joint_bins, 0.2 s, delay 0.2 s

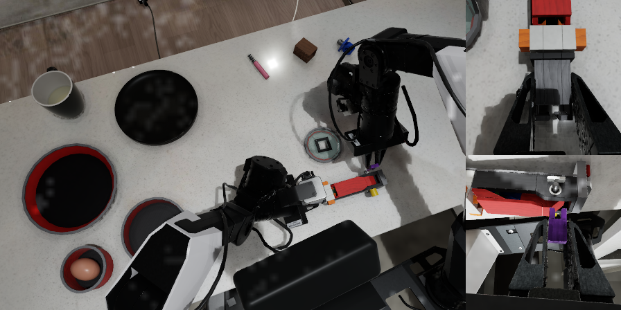R joints 9 111 -90 81 1 19, 247 -291 91, -51 -2 -86, -15 -98 12, 16. L joints -55 135 -82 -12 -23 43, 239 -162 23, -12 -81 -57, -99 16 -1, 28. Camera 186 51 718, 29 -13 -95, -41 -91 0

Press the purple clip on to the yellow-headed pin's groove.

128 128 128 128 128 128 0 128 128 128 128 128 128 0
